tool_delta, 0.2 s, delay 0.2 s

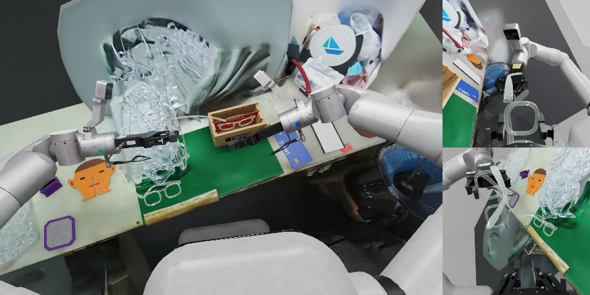R 37 608 250, -89 38 -27, 17 80 57, 17. L -125 559 254, 99 0 12, 7 -80 -59, 46. Camera 844, 0 93 37, 100 0 0

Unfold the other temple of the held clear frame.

R509491523508510499499 L500500500500500500454
